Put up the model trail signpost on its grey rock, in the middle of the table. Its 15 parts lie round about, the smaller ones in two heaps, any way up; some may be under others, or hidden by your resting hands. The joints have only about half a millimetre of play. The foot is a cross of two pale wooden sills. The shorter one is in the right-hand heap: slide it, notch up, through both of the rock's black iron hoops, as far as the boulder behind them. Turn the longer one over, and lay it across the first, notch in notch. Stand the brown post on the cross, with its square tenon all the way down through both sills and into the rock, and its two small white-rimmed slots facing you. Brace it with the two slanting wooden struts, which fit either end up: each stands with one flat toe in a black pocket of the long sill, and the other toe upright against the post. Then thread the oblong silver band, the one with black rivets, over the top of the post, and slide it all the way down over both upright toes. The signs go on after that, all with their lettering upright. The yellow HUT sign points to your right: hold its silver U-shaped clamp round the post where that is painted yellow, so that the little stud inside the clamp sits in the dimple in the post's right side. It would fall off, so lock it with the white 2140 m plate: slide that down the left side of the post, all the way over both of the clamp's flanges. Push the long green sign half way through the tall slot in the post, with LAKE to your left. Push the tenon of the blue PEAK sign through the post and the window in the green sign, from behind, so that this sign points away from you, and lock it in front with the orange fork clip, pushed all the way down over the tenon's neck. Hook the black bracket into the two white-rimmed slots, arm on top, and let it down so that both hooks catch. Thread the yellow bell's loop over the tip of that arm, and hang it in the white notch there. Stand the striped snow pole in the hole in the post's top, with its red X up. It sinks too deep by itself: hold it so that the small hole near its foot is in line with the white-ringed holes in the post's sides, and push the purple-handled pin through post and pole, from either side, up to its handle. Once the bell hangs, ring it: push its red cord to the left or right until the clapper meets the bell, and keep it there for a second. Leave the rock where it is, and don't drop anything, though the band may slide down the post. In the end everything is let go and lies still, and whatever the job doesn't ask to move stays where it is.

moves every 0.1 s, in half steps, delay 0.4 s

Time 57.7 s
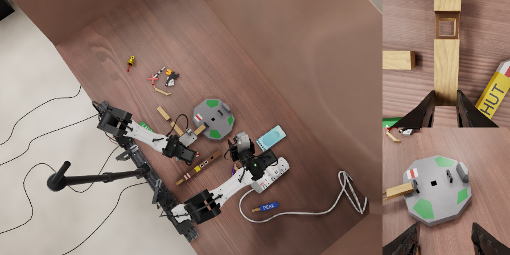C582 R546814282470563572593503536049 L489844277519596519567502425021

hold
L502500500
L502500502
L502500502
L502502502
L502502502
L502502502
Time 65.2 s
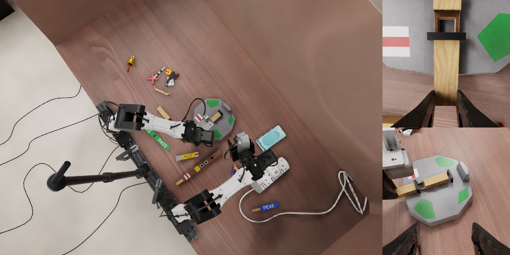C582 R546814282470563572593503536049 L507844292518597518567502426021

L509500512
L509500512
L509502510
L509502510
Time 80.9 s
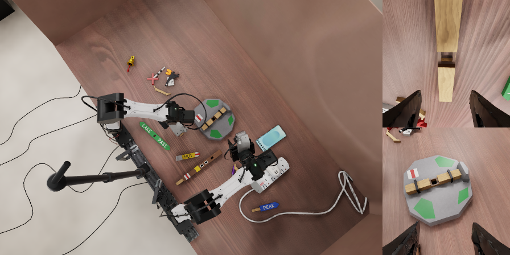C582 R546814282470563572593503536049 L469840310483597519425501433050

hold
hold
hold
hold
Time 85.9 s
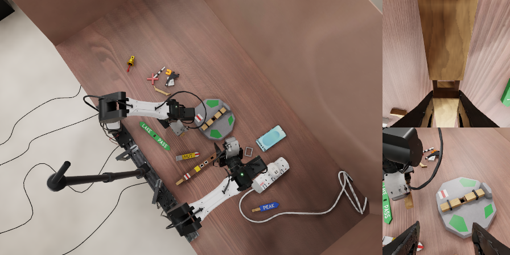C582 R528795276464553576593514535049 L470843309483598510426494433022

R417444485511496521500 L539448444455500478490
R413452489511496521500 L541442440451500477490
R420464502509498520500 L544432435447500475490
R433474516507500518500 L546426433444500473490
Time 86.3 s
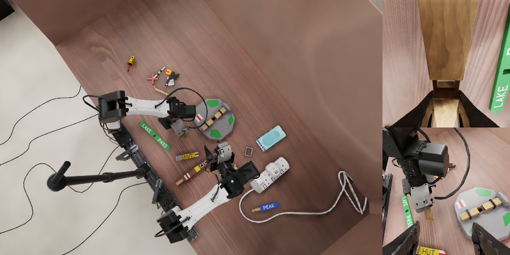C582 R517786272459546579591520535049 L472841303486599494426485434022

R455488513501500518500 L546418435442500471490
R470498504495500520500 L546414435442502469490
R482498501497500514500 L547406439442502467490
R484498501498498508500 L547400441442502465490
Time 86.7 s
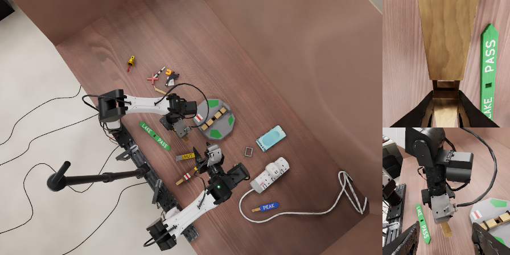C582 R506779271456539581590522538049 L476837297492596473426476437022

R486498501 L545394445442502465490
R486498501 L543388450444502463490
R488498499 L541382454444502461490
R492498498 L540380458446502461490
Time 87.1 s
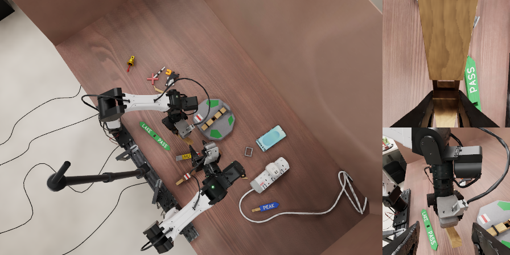C582 R503779272455537581589528536049 L481829290501587451424469443022

R496496498 L530398466456502468490
R498496500 L525402473460500470490
L521406477464500472490
L521408481466500472490
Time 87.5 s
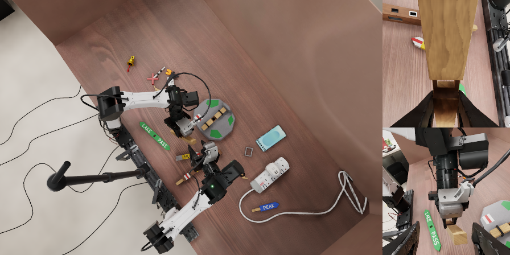C582 R502779272453536581588531537049 L486819284511572432420466451022

L519410483470500472490
L515416485473500475490
L511422487477500477490
L511426487479500477490
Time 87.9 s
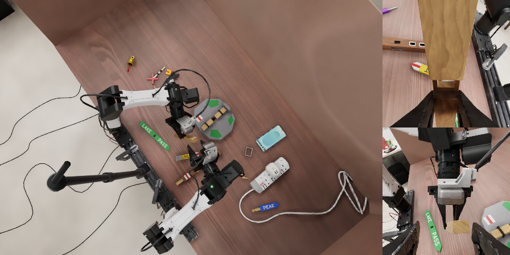C582 R501778272453536581588531537049 L490811282518559421417465456022

L509430489481500479490
L510430491481500479490
L510430491481500479490
L508432492483500479490
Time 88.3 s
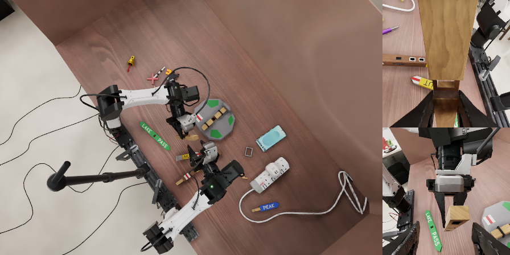C582 R501778272453536581588531537049 L491806281521551416416466458022

L506440492485500483490
L504444494489500483490
L504448494491500484490
L504448496491500484490
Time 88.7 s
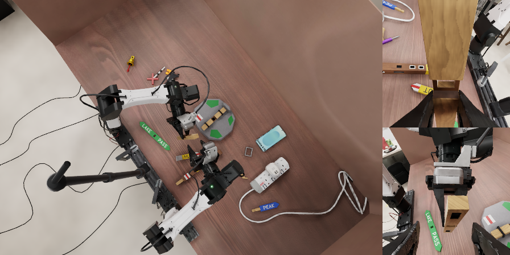C582 R501778272453536581588531537049 L492803280523545414415467460022

L504450496491500484490
L504450496491500484490
L502456494493500486490
L500468496495500490490
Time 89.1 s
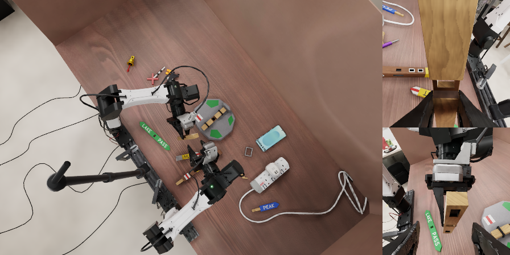C582 R501778272453536581588531537049 L492802280523544413414467460022

L500484498
hold
hold
hold
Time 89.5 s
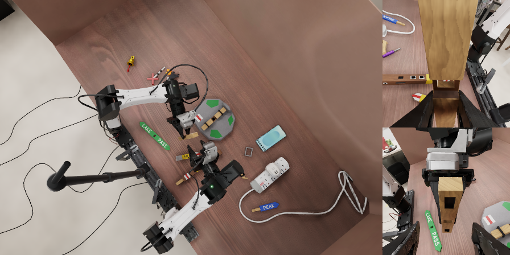C582 R501778272453536581588531537049 L493797280526540412413471461022

hold
hold
hold
hold
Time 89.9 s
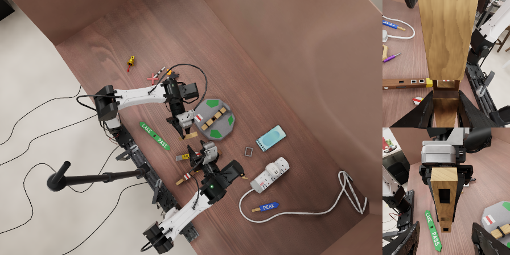C582 R501778272453536581588531537049 L493795279526538411412472462022

hold
R494502508
R491506519502500498500
R485514521
R485526515492504506500
R490528509489506511500
R494526506489506511500
R494524508490504509500
R494524506492504506500
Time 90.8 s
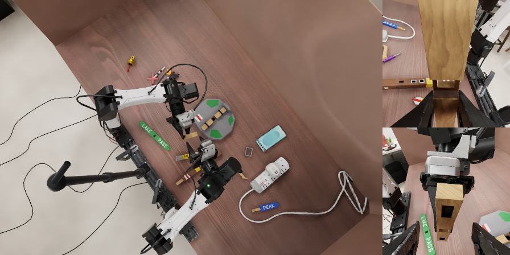C582 R500777276453534582588523541049 L493795279527538411412472462022

R494524506492504506500
R494524506490504507500
R494524506490504507500
R496524506492504506500
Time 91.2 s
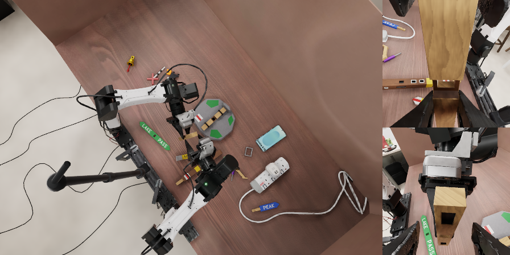C582 R499778278453534582588525540049 L493795279527538411412472462022

R500524502492504504500
R500522498492504504500
R500520498492504504500
R500520498492504504500
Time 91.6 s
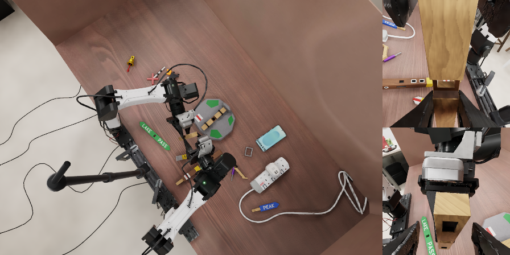C582 R497778279453534582588525540049 L493796279526539412412472461022

R502518498492502504500
R502514498494502502500
R502510500
R502510500
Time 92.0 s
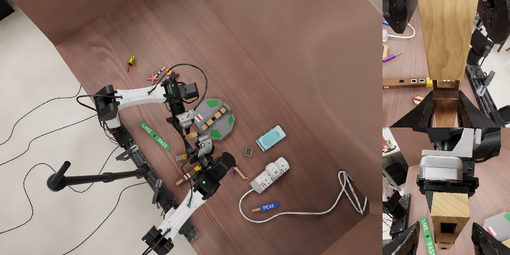C582 R497779280453534582588526540049 L493796279526539412412472461022

R500506500
R500504500
hold
hold
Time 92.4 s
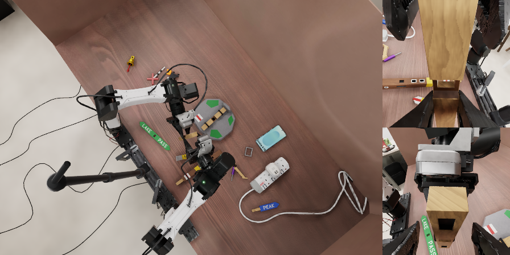C582 R497781280454535581588527538049 L493796279526539412412472461022

hold
R502502500
R504502500
R504502500
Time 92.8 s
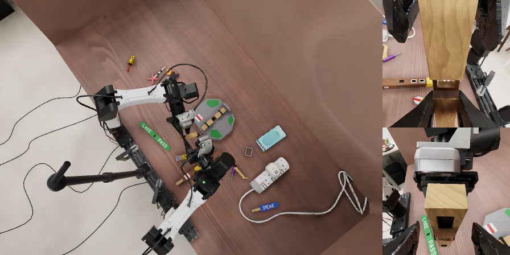C582 R497781279454536581588528538049 L493796279526539412412472461022

hold
R504500500
R504500500504500500500
hold
hold
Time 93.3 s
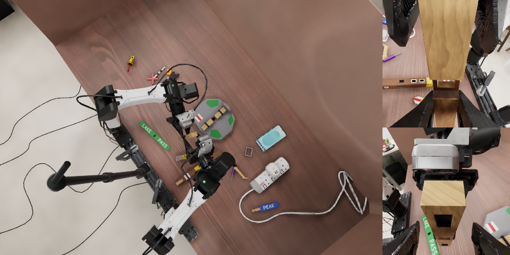C582 R497782279454536581588529538049 L493796279526539412412472461022

R500496500
R500496500
hold
hold
hold
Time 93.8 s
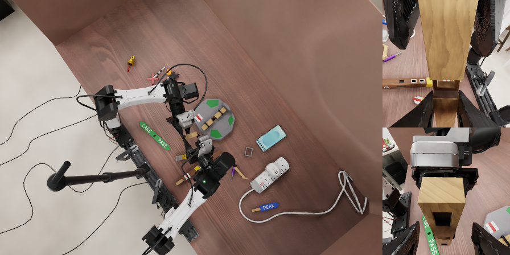C582 R497782279453536581588529538049 L493796279526539412412472461022

R502498500500502500462
R502498500500502500462
R502498498500502500481
R502498498498502500490
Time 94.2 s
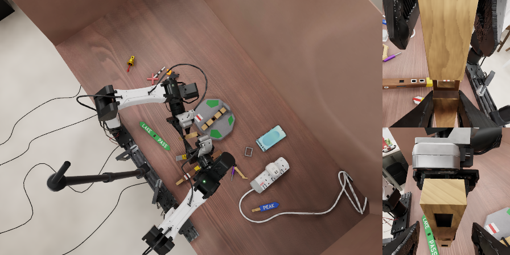C582 R497782280453535581588529539049 L493796279526539412412472461022

R502498498498502500490
R502498498500502500490
hold
hold
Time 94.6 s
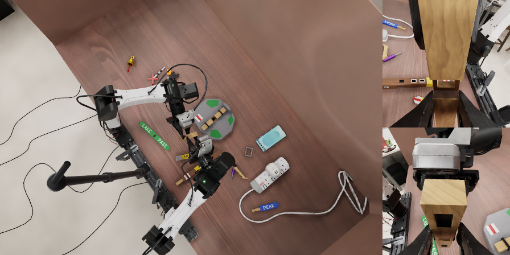C582 R497782280453535581588528539022 L493796279527539412412472461022

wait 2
L500500500500500502529
L500500500500500502529
L500500500500500502517
R496504502
R498504504
R498504504
R498502504 L504508504500500502500
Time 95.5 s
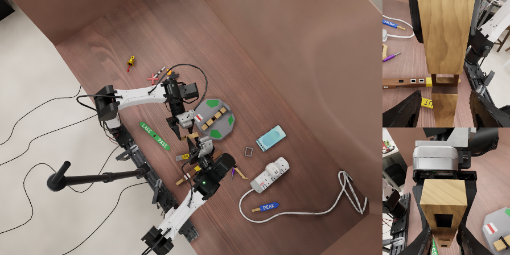C582 R498781279454535582588529537022 L493796279526539412412471462050

R498502502 L506516508498500506500
L505510514
L501496516502500496500
L501478522503502488500
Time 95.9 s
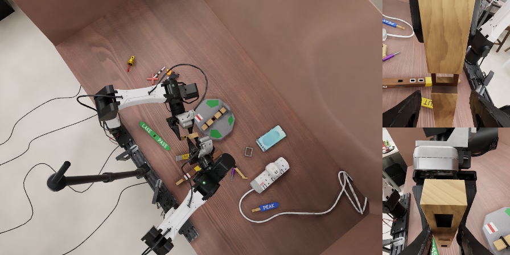C582 R498781279454535582588529537022 L493796279526539411413470462050

L499472524505502486500
L500474530505502484500
L500478528505502486500
L501484524505504486500
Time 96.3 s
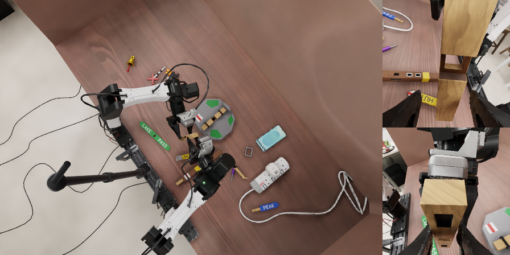C582 R498782279454535582588529537022 L492799281524538411415463461050

L503486518507504486500
L501486516507504486500
L499484516507504488500
L501484516505502488500
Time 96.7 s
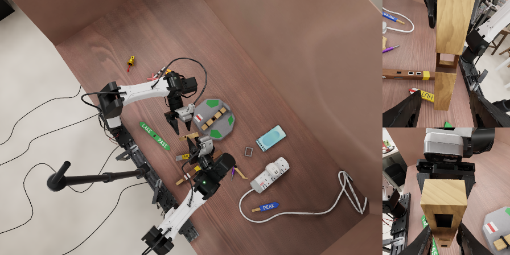C582 R498782279454535582588529537022 L491795285525538411415464461050

L501486516505502488500
L501488512505502490500
L503490510505502490500
L504494506506502492500
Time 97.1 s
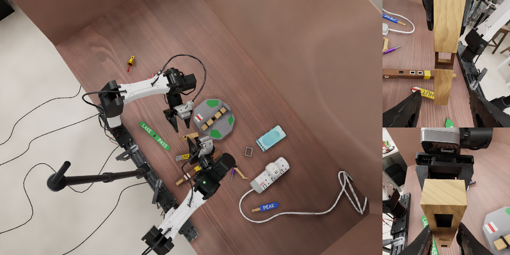C582 R498782279454535582588529537022 L490793287525538411414466461050

L504494504504502492500
L504494504504502494500
L504494504504502494500
L502496502
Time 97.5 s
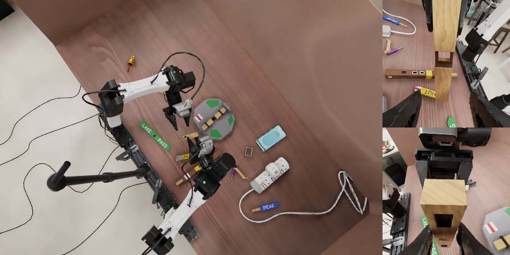C582 R498782279454535582588529537022 L489792289526538411414468461050

hold
hold
hold
R499492510498500502490 L489504517500490498500
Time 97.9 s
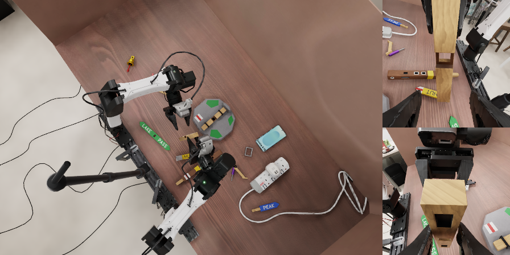C582 R498782279454535582588529537022 L490792289526539412413470461050

R499486520496500506490 L476510533500480498500
R507490524487506515490 L467522552500468500500
R515496523481512521490 L465526558500462500500
R521504521473518528490 L463530560498458502500
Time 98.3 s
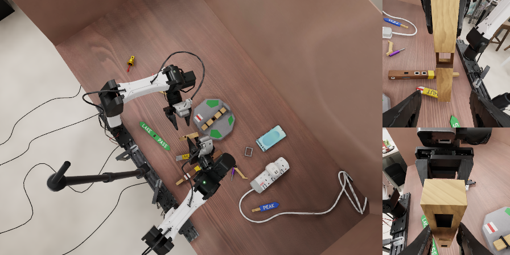C582 R498782279454535582588529537022 L490792290526539412413471461050

R523512521468522532490 L461534558494456504500
R517504515475518523490 L470522534492468506500
R517504517475520525490 L466522530490468507500
R519506519473522528490 L462528536490462505500
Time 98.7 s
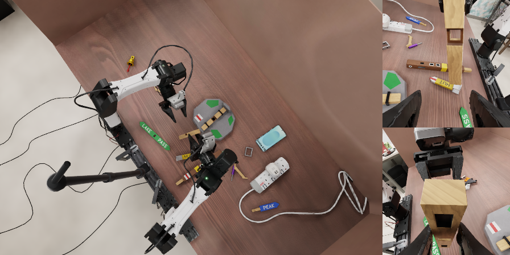C582 R499783282453537580587537534022 L487796300543540419419477446050

R515504515479518523490 L467522526490470505500
R517508515475520525490 L463522524488468503500
R519506517473522528490 L460532530490464501500
R523512523468524532490 L450538533490458501500
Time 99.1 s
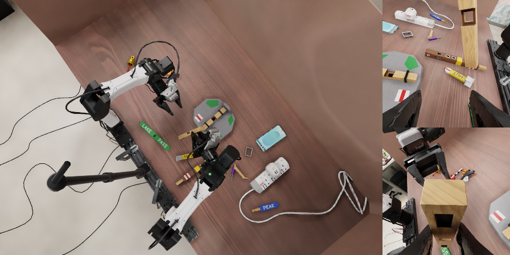C582 R502785285455541579583552520022 L483802310558541430432478431050

R525514523466526534490 L449536527488458499500
R525516523466528532490 L457530516488464499500
R525516523466530532490 L463528510486468499500
R525516521466532532490 L470522506486474499500
